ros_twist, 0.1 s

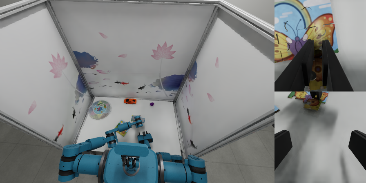R 374 -73 59, 76 19 -63, 25 -97 1, 72. L 534 -21 24, 35 -6 -93, -17 -98 0, 10. Camera -83 -29 1294, 65 4 -76, 8 -100 1

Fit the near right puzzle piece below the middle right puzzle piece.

right_twist: {linear: {x: 0.000, y: 0.000, z: 0.000}, angular: {x: 0.00, y: 0.00, z: 0.00}}
right_gripper: {position: 0.072}
left_twist: {linear: {x: 0.006, y: -0.004, z: -0.001}, angular: {x: 0.00, y: 0.00, z: 0.00}}
left_gripper: {position: 0.005}
